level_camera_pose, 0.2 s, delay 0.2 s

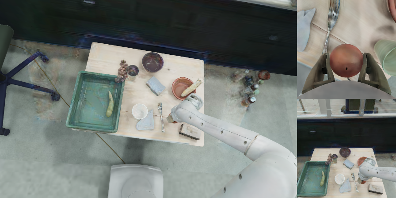R 280 981 184, 0 100 -1, 90 0 43, 73. Camera 1054, 12 95 28, 99 -13 0
R570745296500600499590500543073

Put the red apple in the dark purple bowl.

R560736324500600500589500545033
